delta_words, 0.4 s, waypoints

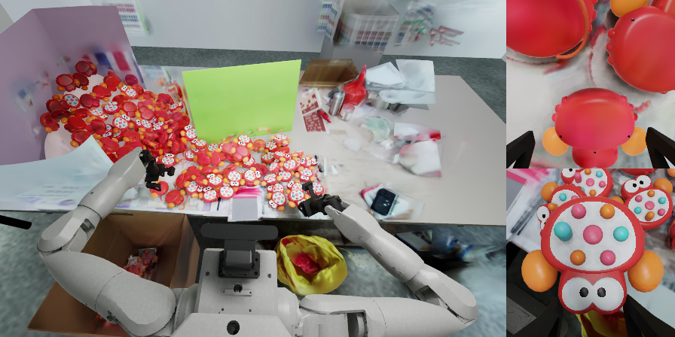R 257 968 563, -33 81 48, 87 6 49, 50. L -454 1028 724, 12 99 2, 1 2 -100, 90. Camera 1097, 2 78 63, 100 -2 0

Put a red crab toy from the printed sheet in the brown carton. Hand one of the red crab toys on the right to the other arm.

R up 2 away 1 tipright 1 close 15 L right 7 down 43 near 4 tipnear 1 cw 1 open 1
